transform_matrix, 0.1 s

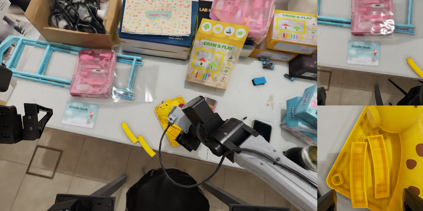R 284 -28 70, 15 29 -95, 86 -51 -2, 69. L 271 357 313, 48 1 -88, 0 -100 -2, 98. Camera 198 62 659, 28 1 -96, 6 -100 1
right matrix: 0.484 0.862 0.152 0.284 0.812 -0.507 0.289 -0.028 0.327 -0.017 -0.945 0.070; gripper: 0.069
left matrix: 0.876 0.001 0.483 0.271 -0.006 -1.000 0.014 0.357 0.483 -0.015 -0.875 0.313; gripper: 0.098

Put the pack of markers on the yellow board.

right matrix: 0.743 0.648 0.166 0.323 0.602 -0.756 0.256 -0.057 0.291 -0.091 -0.952 0.097; gripper: 0.085
left matrix: 0.875 0.001 0.483 0.271 -0.007 -1.000 0.013 0.357 0.483 -0.015 -0.875 0.313
